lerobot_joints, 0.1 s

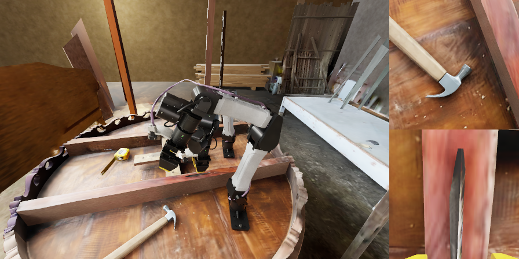R joints 66 110 97 -69 9 45, 183 123 133, 20 5 -98, 35 -94 2, 32. L joints 13 77 97 -82 5 12, 277 270 305, 48 1 -88, -1 -100 -1, 94. Camera 149 713 663, 7 -87 -48, -100 -8 0
{"right_j1.pos": 66.0, "right_j2.pos": 110.1, "right_j3.pos": 96.6, "right_j4.pos": -69.2, "right_j5.pos": 9.1, "right_j6.pos": 44.8, "right_grip.pos": 34, "left_j1.pos": 12.6, "left_j2.pos": 76.6, "left_j3.pos": 96.7, "left_j4.pos": -82.2, "left_j5.pos": 5.5, "left_j6.pos": 11.9, "left_grip.pos": 100}

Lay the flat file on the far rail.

{"right_j1.pos": 66.0, "right_j2.pos": 110.1, "right_j3.pos": 97.1, "right_j4.pos": -69.3, "right_j5.pos": 9.2, "right_j6.pos": 44.9, "right_grip.pos": 35, "left_j1.pos": 12.6, "left_j2.pos": 76.6, "left_j3.pos": 96.7, "left_j4.pos": -82.2, "left_j5.pos": 5.5, "left_j6.pos": 11.9, "left_grip.pos": 100}
